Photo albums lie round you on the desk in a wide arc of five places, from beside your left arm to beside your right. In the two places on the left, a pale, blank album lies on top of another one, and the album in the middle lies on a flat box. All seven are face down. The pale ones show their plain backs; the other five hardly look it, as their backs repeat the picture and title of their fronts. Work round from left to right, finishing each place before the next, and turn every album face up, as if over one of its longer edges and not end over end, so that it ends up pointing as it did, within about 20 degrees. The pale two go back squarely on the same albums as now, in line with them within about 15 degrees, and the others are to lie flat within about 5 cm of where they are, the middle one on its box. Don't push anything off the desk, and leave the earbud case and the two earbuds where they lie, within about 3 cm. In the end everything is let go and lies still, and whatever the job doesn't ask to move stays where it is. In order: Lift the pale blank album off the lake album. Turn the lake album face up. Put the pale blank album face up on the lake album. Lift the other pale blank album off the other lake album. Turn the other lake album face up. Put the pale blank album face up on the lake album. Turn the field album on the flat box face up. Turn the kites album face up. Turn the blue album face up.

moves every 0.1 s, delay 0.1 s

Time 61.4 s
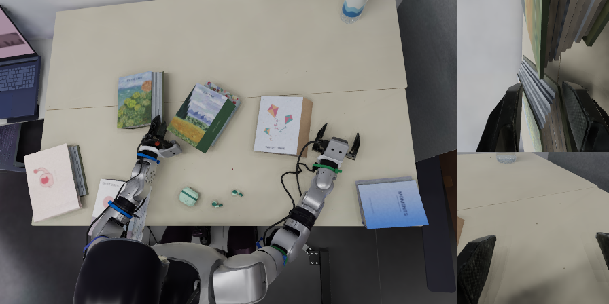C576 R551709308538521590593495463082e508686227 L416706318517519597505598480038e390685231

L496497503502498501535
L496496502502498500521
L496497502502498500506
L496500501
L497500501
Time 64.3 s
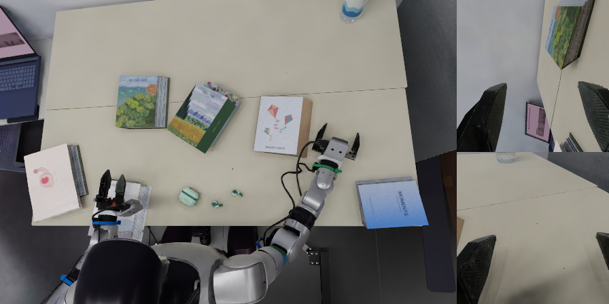C576 R551709308538521590593495463082e508686227 L391689273503509600507599490058e377664186

L490501475
L488502469501501500500
L484505459500500501500
L489503473
L489503472501501501500
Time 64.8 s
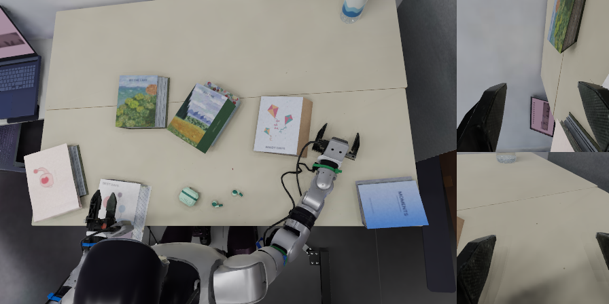C576 R551709308538521590593495463082e508686227 L385688259504506600504600494058e379652179

L487504467
L483506457499500501500
L488504470
L488506469499500501500
L487507464
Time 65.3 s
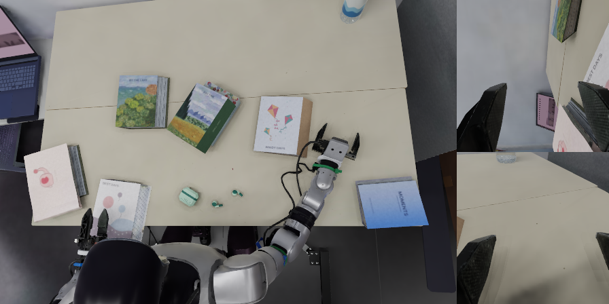C576 R551709308538521590593495463082e508686227 L380688247506501600502600499058e381647176

L484511455498499501500
L488510465e507498493
L492516464495500501500
L494520462494501503500
L495522462494502504500
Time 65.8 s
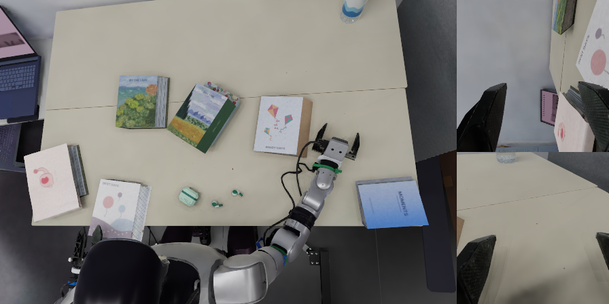C576 R551709308538521590593495463082e508686227 L377689236507499600499600501058e382646175

L500528464492502504500
L504533466490503504500
L505535466489502504500
L503526473490501503500e510510494
L502525480490500502500e509510495
